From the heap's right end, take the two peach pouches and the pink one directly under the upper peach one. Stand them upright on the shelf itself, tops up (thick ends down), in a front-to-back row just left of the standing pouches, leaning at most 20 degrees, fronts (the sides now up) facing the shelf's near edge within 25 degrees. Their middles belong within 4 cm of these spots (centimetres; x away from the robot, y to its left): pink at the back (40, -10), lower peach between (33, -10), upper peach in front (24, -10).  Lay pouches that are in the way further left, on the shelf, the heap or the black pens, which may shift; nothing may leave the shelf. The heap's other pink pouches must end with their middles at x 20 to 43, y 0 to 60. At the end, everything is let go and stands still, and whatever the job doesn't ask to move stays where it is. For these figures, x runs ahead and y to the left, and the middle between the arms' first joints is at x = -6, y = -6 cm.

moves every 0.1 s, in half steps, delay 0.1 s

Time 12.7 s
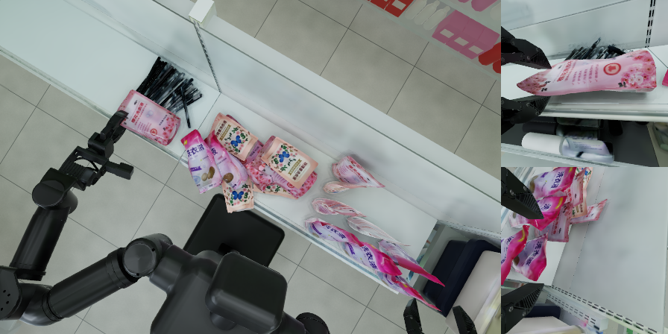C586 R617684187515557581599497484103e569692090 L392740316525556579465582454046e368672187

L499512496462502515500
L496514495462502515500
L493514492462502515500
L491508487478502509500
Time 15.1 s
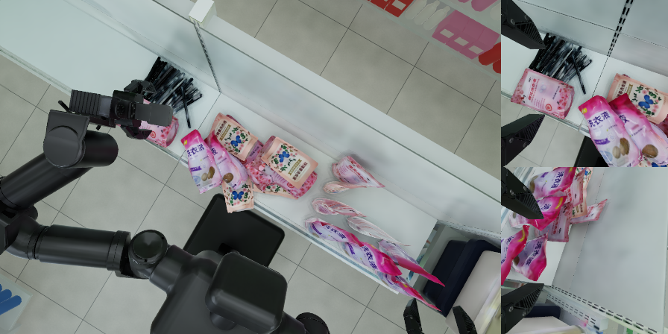C586 R617684187515557581599497484103e569692090 L430702309508597522483523404103e370652235

hold
hold
L506504500497500497500e500506506
L529514506498502489500e499520517
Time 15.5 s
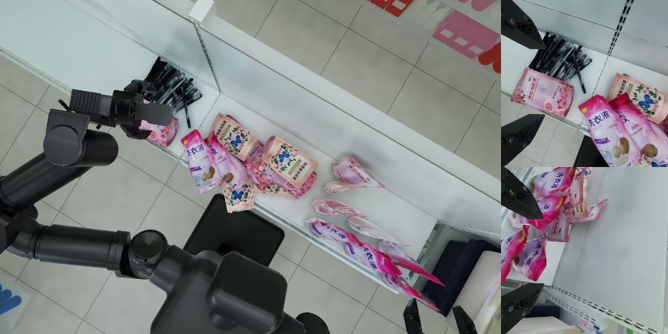C586 R617684187515557581599497484103e569692090 L430702309508597522483523404103e370653236

L563528508497504479500e501538534
L596536509496508471500e507552553
L630540505494512466500e517564570
L657538497491514463500e531568587
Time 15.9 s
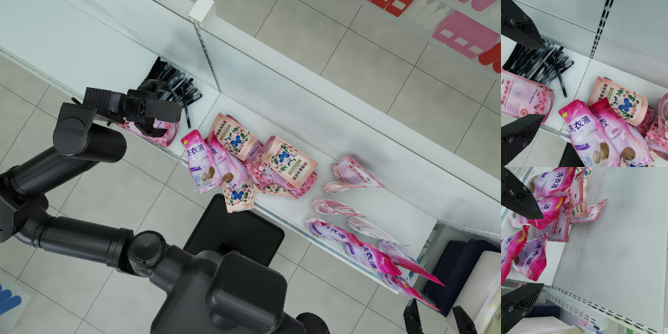C586 R617684187515557581599497484103e569692090 L445708311524595519484523404103e371660243

L679532486491518465500e550566600
L695524470492522470500e571554608
L702516450493526477500e589538610
L693512434497528487500e608520607
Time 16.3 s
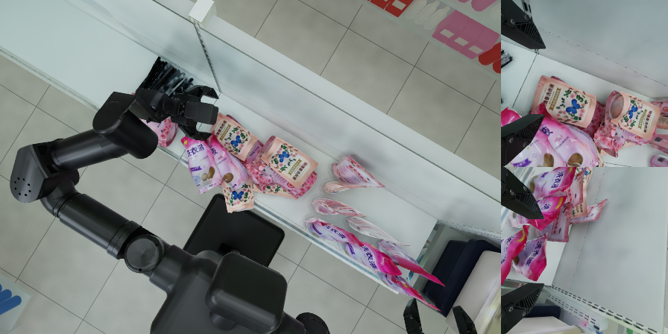C586 R617684187515557581599497484103e569692090 L480715308547588509478522405103e382671262

L678514418500530494500e621500598
L654516409505530503500e627478583
L626518410512528511500e629462568
L599520418517526517500e627448551
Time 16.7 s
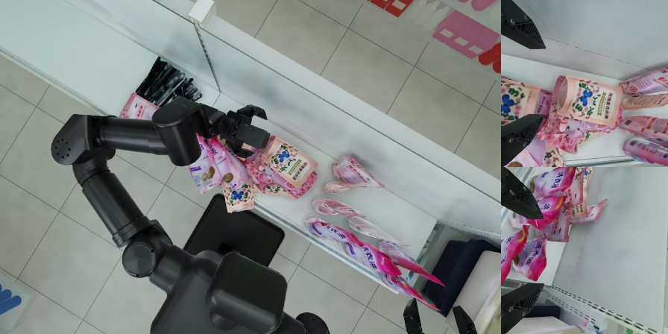C586 R617684187515557581599497484103e569692090 L513719292549587501461523411103e404671280

L571520432522522518500e617442533
L547520451524518519500e601442518
L528518465523516517500e582448508
L516514478518512514500e559460501
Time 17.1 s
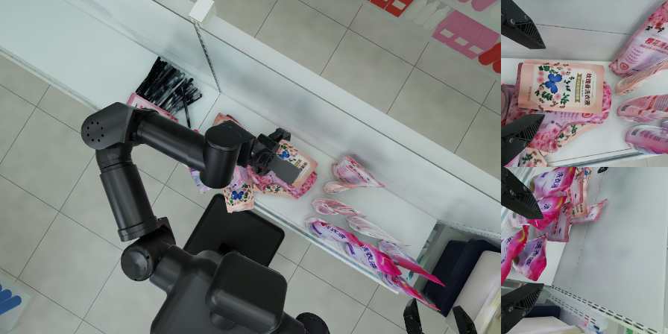C586 R617684187515557581599497484103e569692090 L526724280539592508447529421103e425662286

L508508491511506509500e537474499
L503502497504502505500e517488498
hold
hold
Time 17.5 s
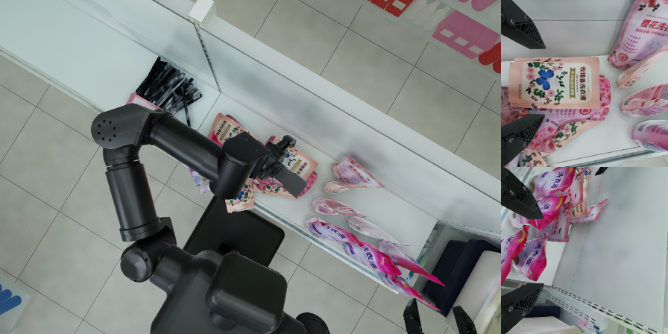C586 R617684187515557581599497484103e569692090 L528726278534593512442531425103e433657287

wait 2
L500510503
L501518504
L501524504
L501524504e493494498
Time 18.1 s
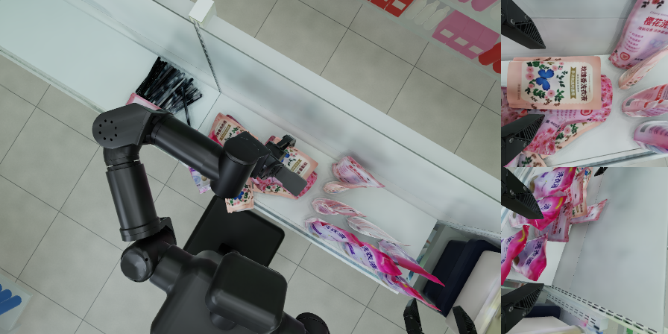C586 R617684187515557581599497484103e569692090 L528727278534593512442531425103e433658287

L500526506e493492498
L499520511
L504514510496500501500
L504512510491500505500
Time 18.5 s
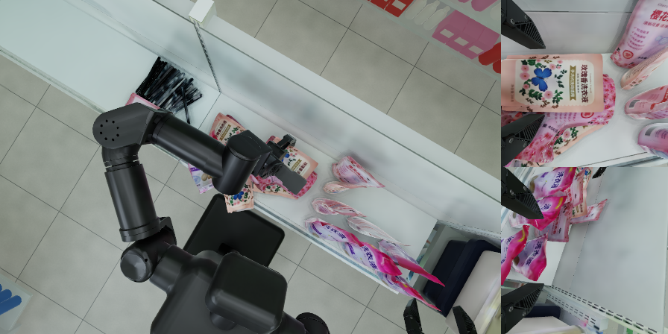C586 R617684187515557581599497484103e569692090 L529731279535593512441531425104e433657287

L498514507488498508500
L495514504488496511500
L496514501488498511500e514486498
L497514500486498512500e516486497
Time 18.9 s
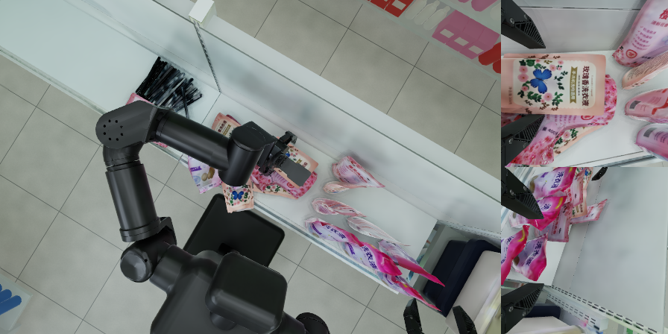C586 R617684187515557581599497484103e569692090 L529733280530595504441522422104e434657287

L496510501491498508460
L496506501497500503460
L496506501501500502460
L494510500500500503460
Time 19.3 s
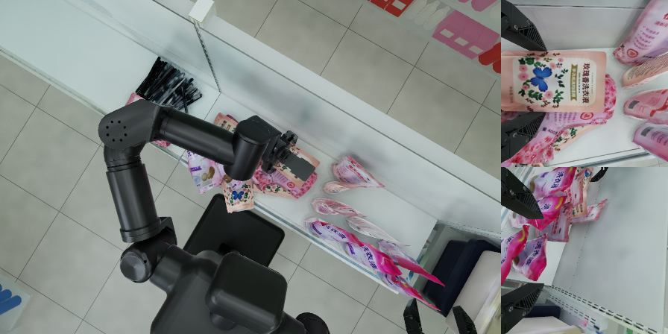C586 R617684187515557581599497484103e569692090 L529733280527596500440516421098e436655286

L494510500500500503460
L493508498500500503460
L489498499
L486488499
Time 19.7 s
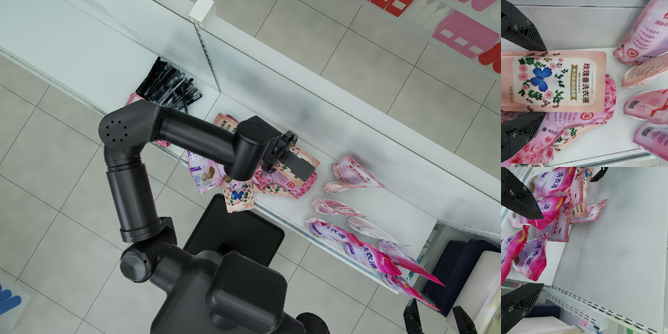C586 R617684187515557581599497484103e569692090 L529733280526596500440516422097e435654286

L473468500
L466448501
L451432505
L442426506
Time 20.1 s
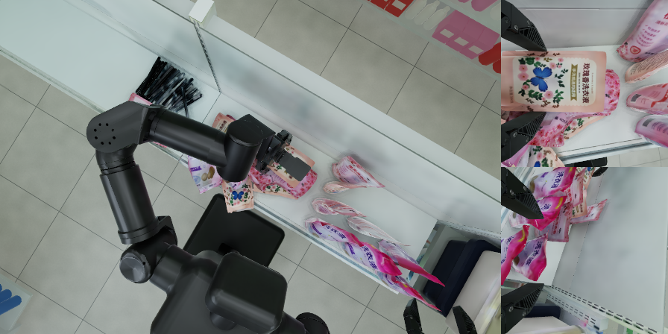C586 R617684187515557581599497484103e569692090 L523727280524597499440514421097e430651284

L437424510503498495490
L436426512503500492490
L433428511503504479490
L430430511505506466490
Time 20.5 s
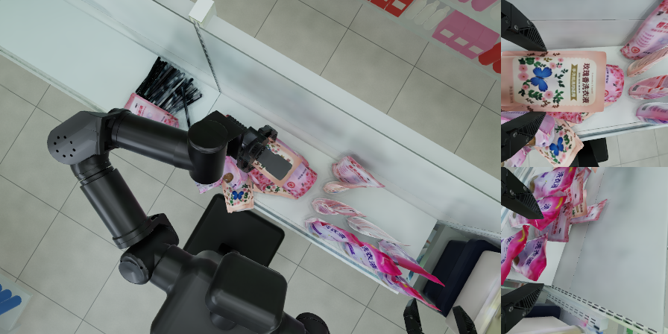C586 R617684187515557581599497484103e569692090 L510713280528596499439517422097e413649279

L424434511504504462490
L424436508504504462490
L426436510504504462490
L426436510504506459490
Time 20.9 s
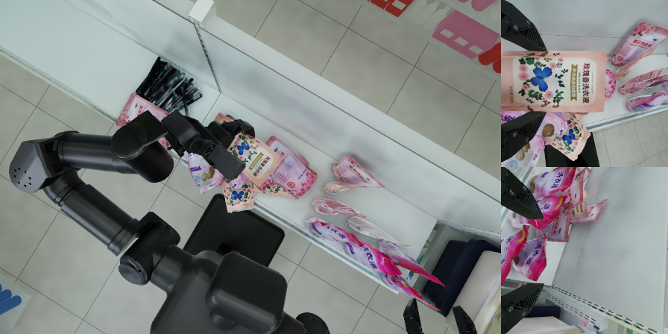C586 R617684187515557581599497484103e569692090 L496701281550586499441533427097e385663265

L424436511504504459490
L421438513502504460490
L423436515504504462490
L421438516504502462490
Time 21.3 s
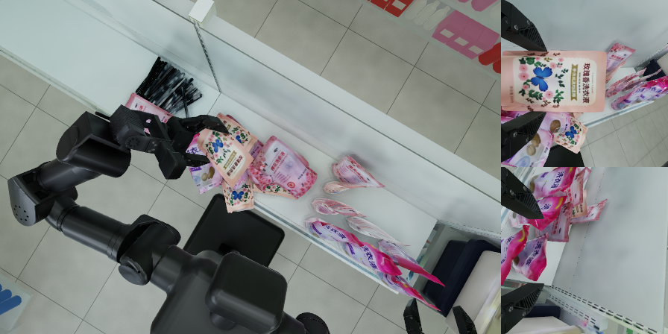C586 R617684187515557581599497484103e569692090 L481688282571570496447550432097e371683245

L423438512502504460490
L421438513502504460490
L433448511501504467490
L447458509502502475490
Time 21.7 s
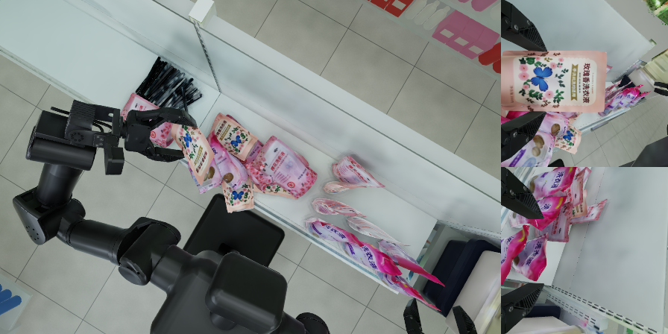C586 R617684187515557581599497484103e569692090 L466677284586550494458564435097e369696233

L473478505501500486490
L491492502500500494490
hold
hold
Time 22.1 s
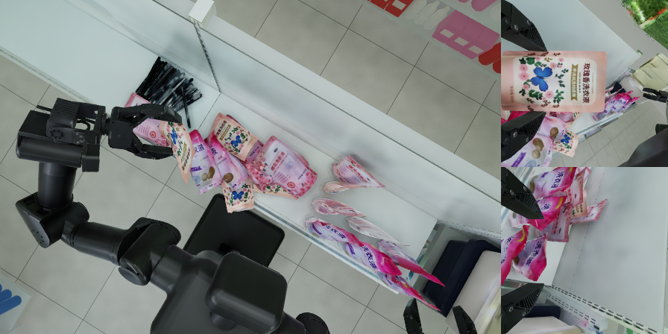C586 R617684187515557581599497484103e569692090 L461673285590543494463567436097e370699231

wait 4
L495502510498498501490e500498500
L484514536494490505490e497488503
L466530570486480512490e492474507
L447546600477470520490e491462514
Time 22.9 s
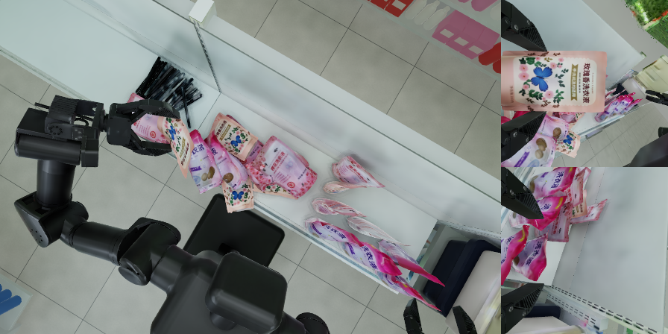C586 R617684187515557581599497484103e569692090 L459674289589545496465565432097e369697232

L428562624471462525490e493450522
L409576636470458529490e494444529
L389590640465452533490e501440537
L375598637461448534490e506440546
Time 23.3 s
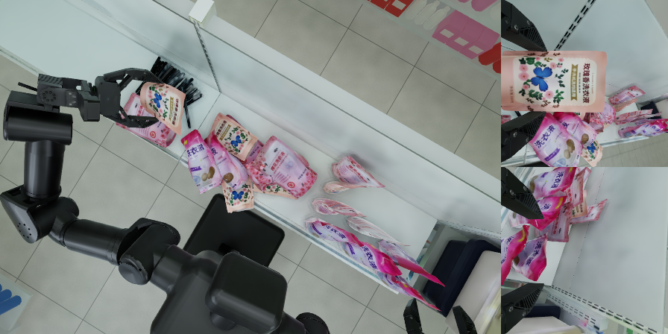C586 R617684187515557581599497484103e569692090 L442688315579561510477544413097e368688236

L363604626459446536490e514442552
L354608610461446537490e519448558
L353610590461446537490e527458561
L355608569459446536490e531468563
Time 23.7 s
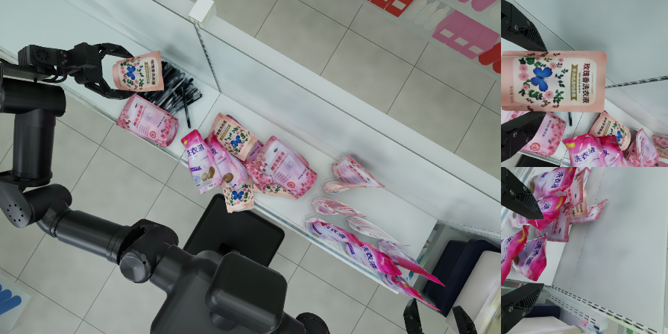C586 R617684187515557581599497484103e569692090 L413708340555582517507516402097e371678246

L362602547462448533490e536478562
L374594526467452532490e536488556
L388584509470458529490e535496549
L407570497474464525490e533502543
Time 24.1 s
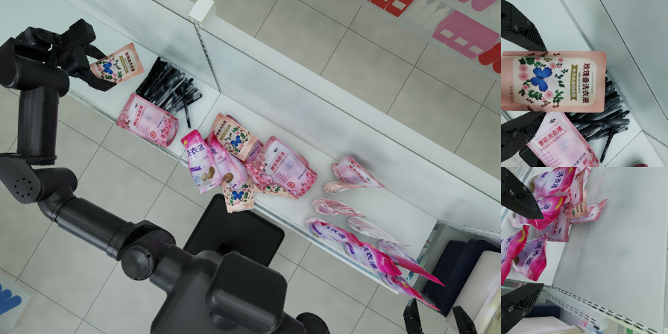C586 R617684187515557581599497484103e569692090 L385728349529595511542498409097e377674257

L425558491479470521490e528506534
L447542488485478516490e522508526
L469526490489488509490e513506515
L488512495495496504490e507504508
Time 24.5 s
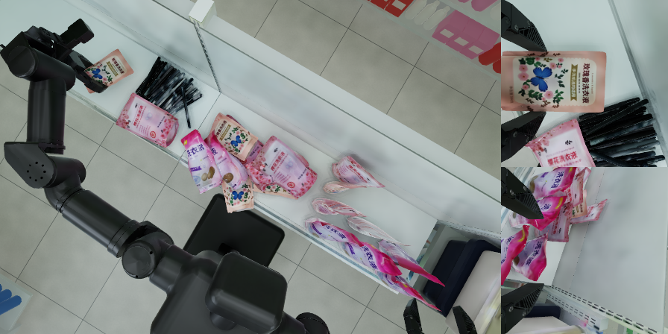C586 R617684187515557581599497484103e569692090 L371738348515599502559493419097e382674263

L496504498
hold
hold
hold
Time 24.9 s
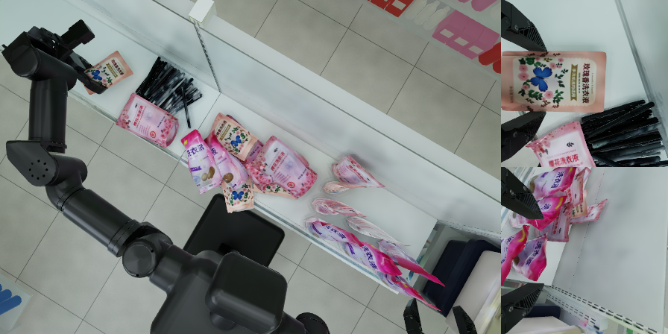C586 R617684187515557581599497484103e569692090 L370739347514599501560493420097e383675264

hold
L497510500
L498520501
L499526498
L499528498500500503490
L499530498
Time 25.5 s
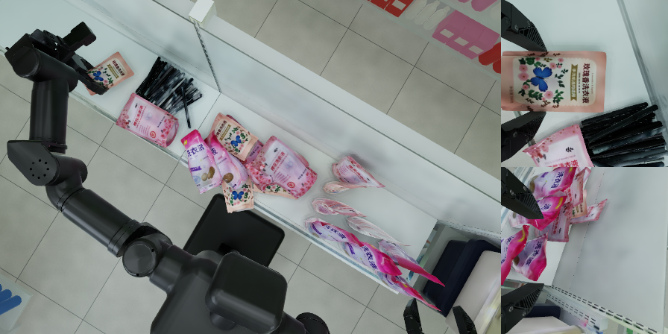C586 R617684187515557581599497484103e569692090 L370742348513599502560494420097e383675264

L500528497
L497528497
L497528500
L499518498498500501514
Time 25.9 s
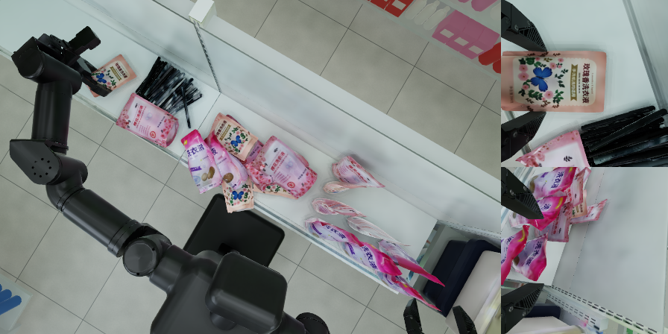C586 R617684187515557581599497484103e569692090 L370747348513599503560494420097e383676264

L500508497498500501507
L502502499498500501506
hold
hold
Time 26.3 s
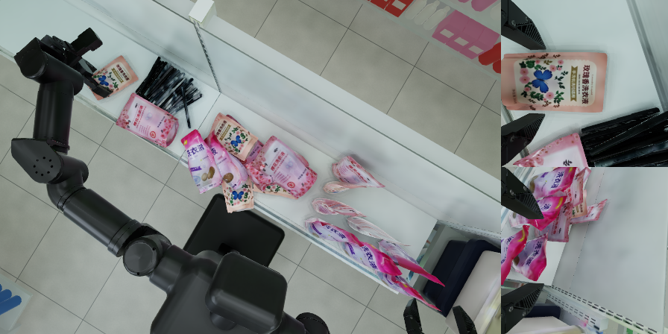C586 R617684187515557581599497484103e569692090 L370749348512599502560495420102e383676264

hold
hold
L497482500
L494462500
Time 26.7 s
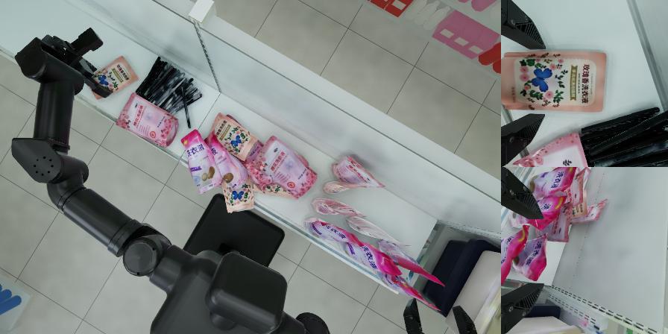C586 R617684187515557581599497484103e569692090 L370748347512599501560494420103e383676264

L497466503
L500480503
L500482500
L502478499
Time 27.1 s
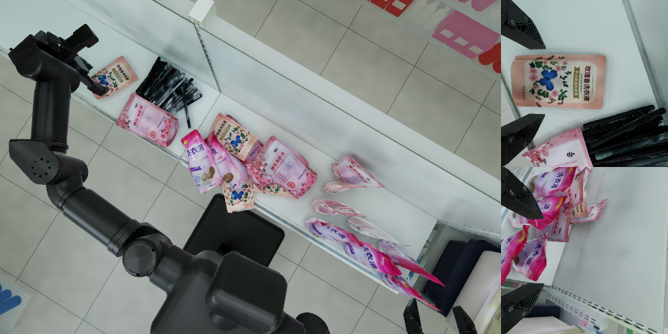C586 R617684187515557581599497484103e569692090 L369743347511599501560494420103e383675264

L505472496
L505470493
L508470491
L509470489
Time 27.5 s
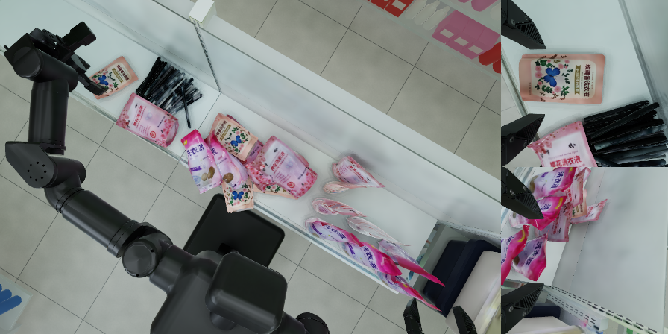C586 R617684187515557581599497484103e569692090 L370738346511599501560494420103e381675262

L509472489510510496460
L509472489517522495460
L505472485522526494460
L508472485523528493460
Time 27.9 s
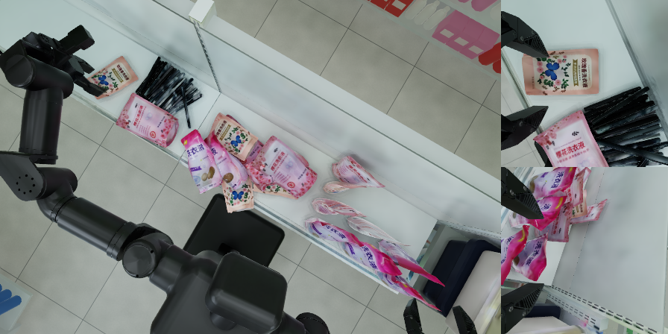C586 R617684187515557581599497484103e569692090 L372733344514599507551499414074e376674255

L508474482523528493471
L508474482522526494481
L508476482522526494491
L510478484523528493500
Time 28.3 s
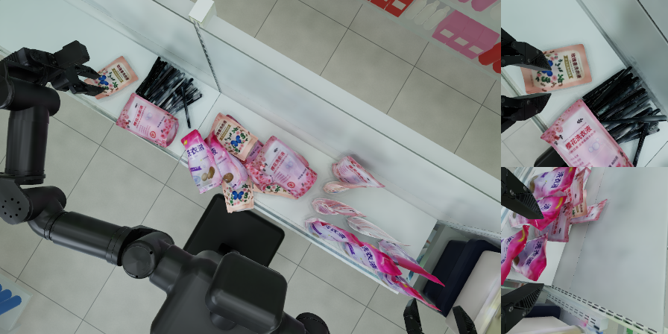C586 R617684187515557581599497484103e569692090 L375728341521596519532511406039e369674243

L508478482523528493500
L510478481522528494500
L511480482522528494500
L511480482522526491500
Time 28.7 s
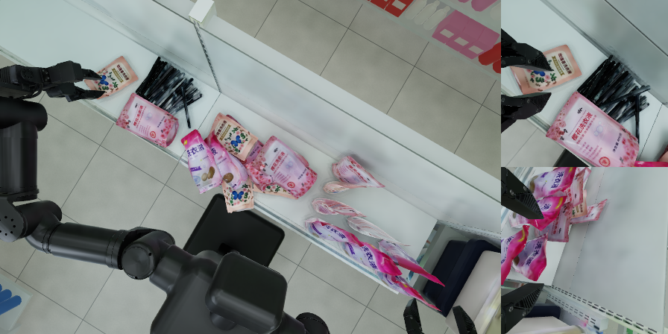C586 R617684187515557581599497484103e569692090 L378724337531591528512526404038e366676234

L511480482522526491500
L508480482523526493500
L511480482523526493500
L511480482522526491500
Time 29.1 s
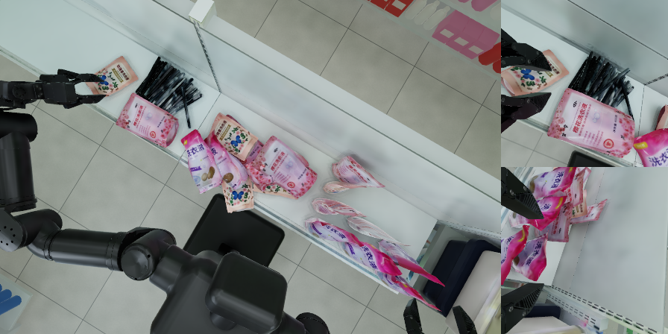C586 R617684187515557581599497484103e569692090 L382720334542584534493541409038e365678229

L511480485520526493500
L511482485522526494500
L509484486519522494500
L506488489514518495500
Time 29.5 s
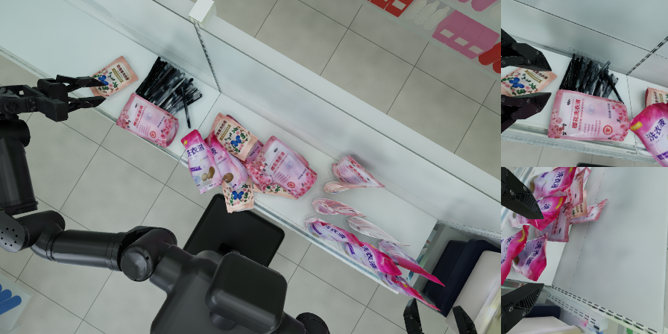C586 R617684187515557581599497484103e569692090 L385716330553576537478554419038e365681228

L503494495507510496500
hold
hold
hold
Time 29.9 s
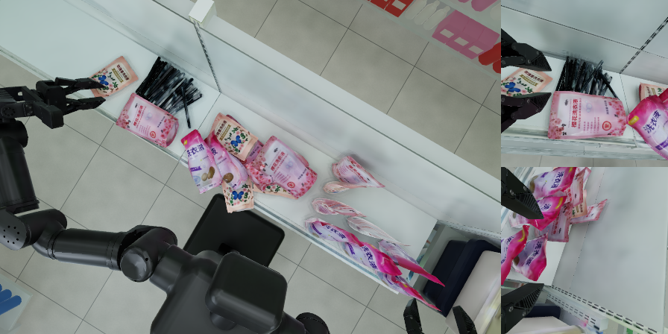C586 R617684187515557581599497484103e569692090 L386715329556574537475559423038e365682229

hold
L518498508501504502500e501498507
L569498530507516508500e507494529
L644498552515536514500e515486559
L722500555523556517500e527480588
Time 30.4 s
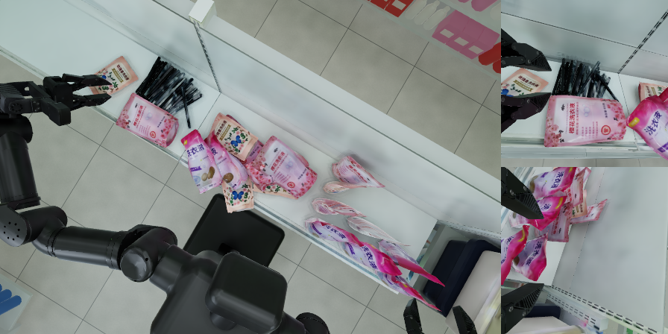C586 R617684187515557581599497484103e569692090 L394715333557574536467560427038e366681233

L778504534530570519500e540474606
L815512491531582518500e554472612
L830520436530592513500e569470618
L699516442517558507500e547482571
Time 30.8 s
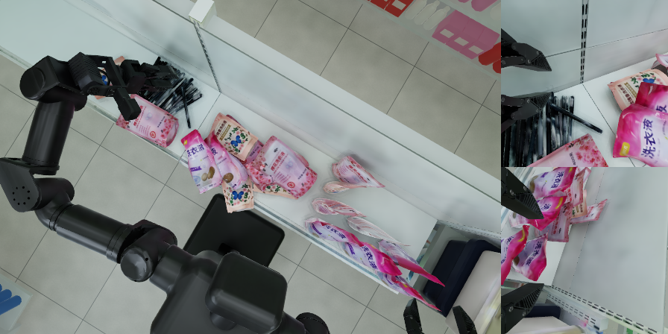C586 R617684187515557581599497484103e569692090 L450716337562575523433566467038e374677252

L686524408514558504500e551484564
L711534364520574501500e568480574
L661524380513560502500e555482556
L620524379511552501500e551484546
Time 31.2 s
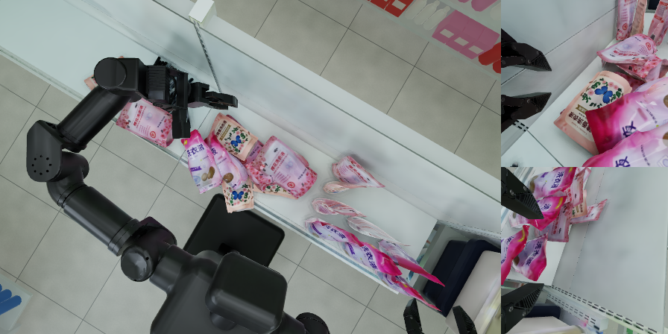C586 R617684187515557581599497484103e569692090 L490721317567575502426566509038e387672268

L619528357511558498500e559484546
L611530336507562499500e566484548
L556522397503536500500e541490528
L520510456500514500500e516496510
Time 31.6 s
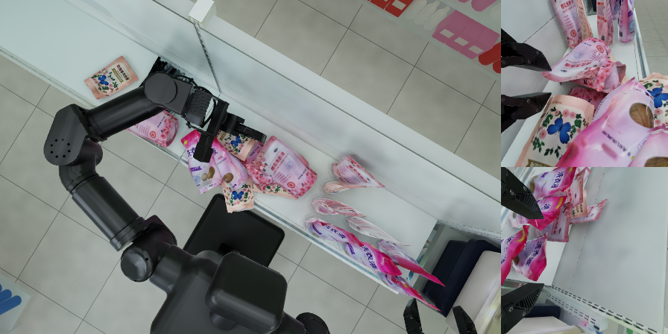C586 R617684187515557581599497484103e569692090 L511725291565574483435565539038e396670276

L505502490
hold
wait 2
L509508498
L514514495
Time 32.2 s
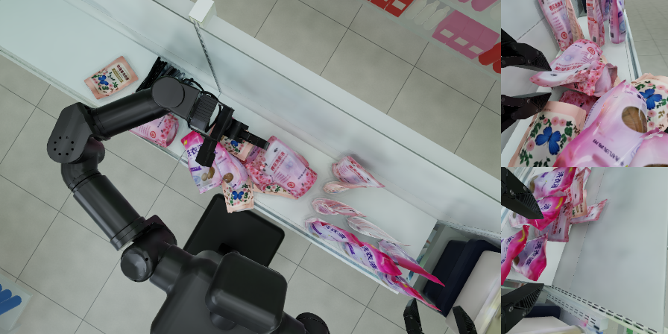C586 R617684187515557581599497484103e569692090 L513726288564574481436566541038e398669277

L516518491
L516520491
L516520491
L516520491
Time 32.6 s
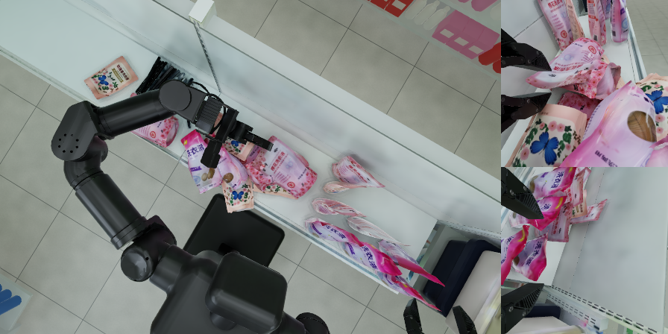C586 R617684187515557581599497484103e569692090 L516729288565574481437566541038e400670278

L516520491
L515522490498504501500
L506508492498504494463
L499494498495500488463
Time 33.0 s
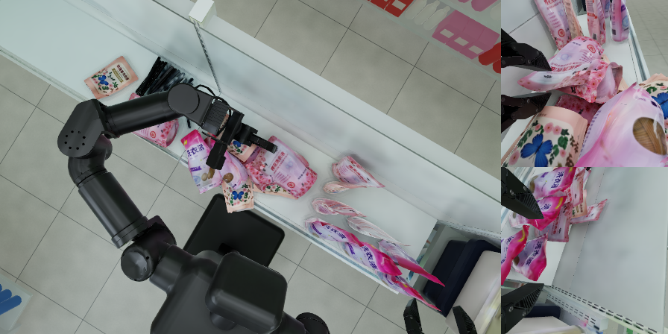C586 R617684187515557581599497484103e569692090 L519732286565573480438566542033e402670279

L494486502494498484473
L494484505495498486478
L495488504498498491479
L498494504500500497480
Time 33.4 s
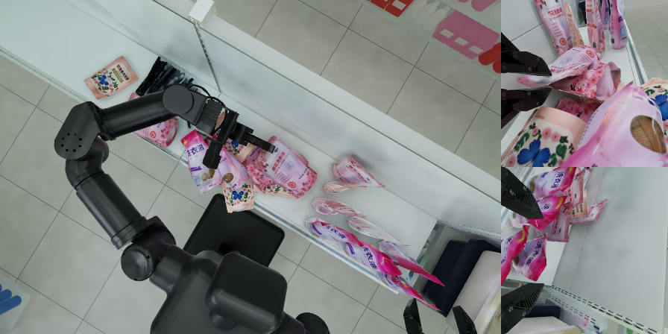C586 R617684187515557581599497484103e569692090 L519730286571566477444573539021e400672278

L504488505502500499481
L507480502502500499481
L516460500
L523444496
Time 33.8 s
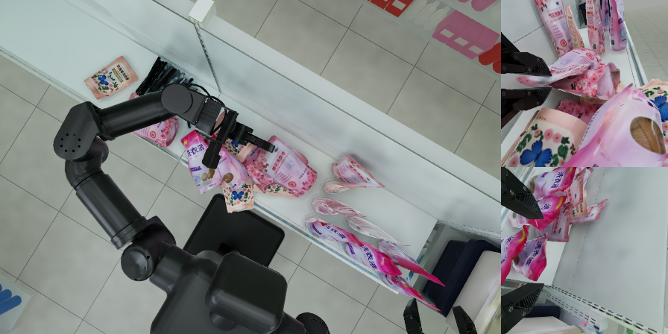C586 R617684187515557581599497484103e569692090 L519728286571567477444573539019e400671278

L529424496505508490490
L529416496512516484483
L521418500517518483487
L516416500515520481490
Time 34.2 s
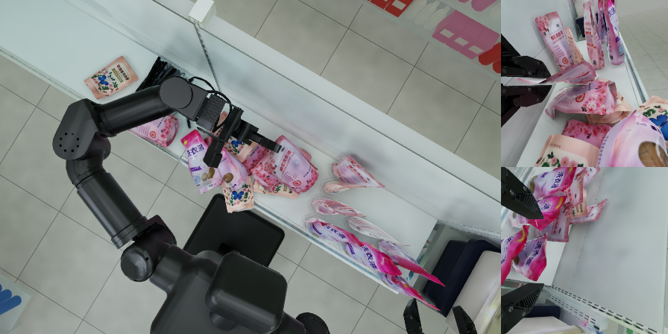C586 R617684187515557581599497484103e569692090 L523715284573563475452574547011e402668279

L505424503512518484491
L497434505509514486491
L497460505505506490491
L504476505500500494491
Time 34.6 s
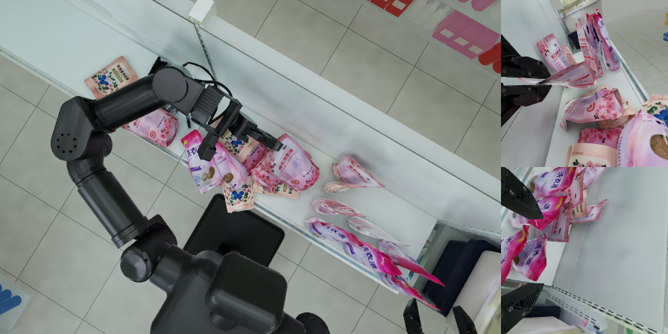C586 R617684187515557581599497484103e569692090 L523704284575559471465574558010e404665280

L504488502
L503488500
L503488500
L503488500
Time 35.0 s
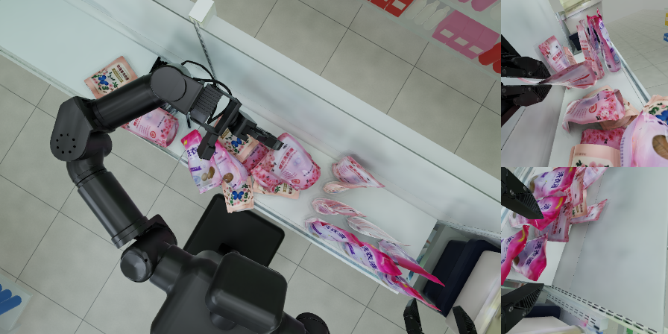C586 R617684187515557581599497484103e569692090 L523703284576559471465574558010e404665280

L503490500
L501492502
L501496502
hold
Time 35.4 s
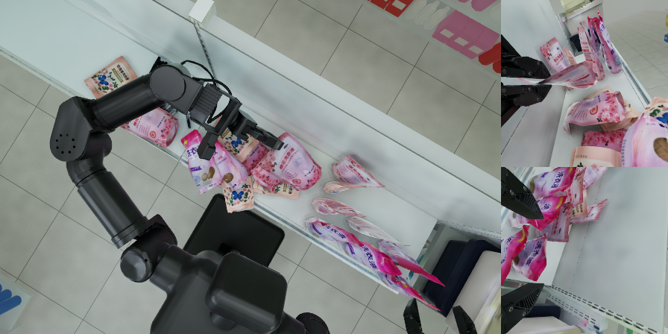C586 R617684187515557581599497484103e569692090 L523702284576558471466574557010e404664280

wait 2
R504500505500500497500e501500502
R516498518499498490500e508502506
R532498539501496480500e518506511
R539496562502492469500e525510516
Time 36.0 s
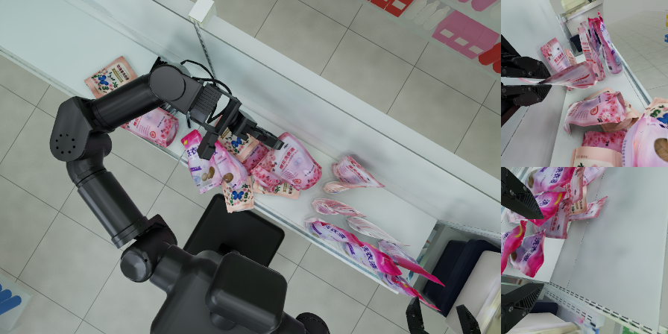C586 R620684189518556581598492484103e570692091 L524702284576558471466574557010e404664280

R537492582502488460500e531512523
R528484601503482455500e538510528
R511474618505478448500e542510532
R483468632507472441500e543510534
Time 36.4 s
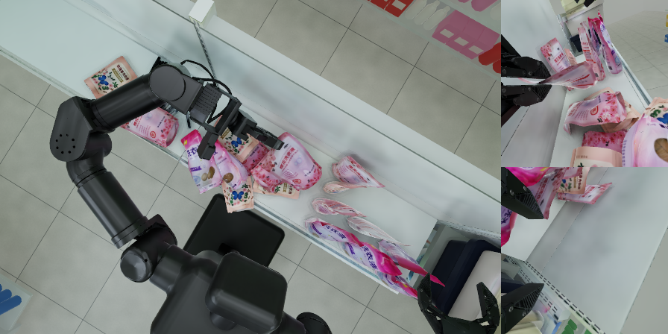C586 R629680205528546584592461491103e576694095 L524702284576558471466574557010e404664280

R447462640510464438500e542510535
R409462642511458437500e542506538
R374464635512454438500e540504539
R341472619514450440500e539502538
